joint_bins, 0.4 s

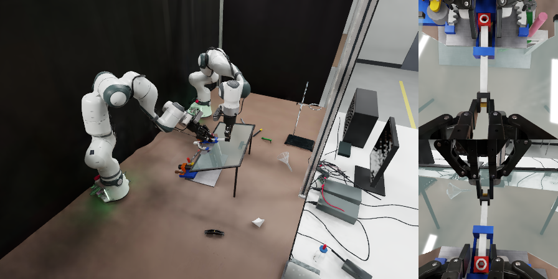R joints 32 8 32 -133 -95 135 126, 377 -37 230, 82 17 -55, 21 -98 1, 30. L joints -40 35 -12 -73 6 109 117, 487 -17 261, 0 -3 -100, -20 98 -3, 18. Camera 954 -1103 1122, -39 70 -60, 88 48 0

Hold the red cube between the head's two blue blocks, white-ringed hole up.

137 95 136 110 164 131 113 85 128 128 128 128 128 128 128 1
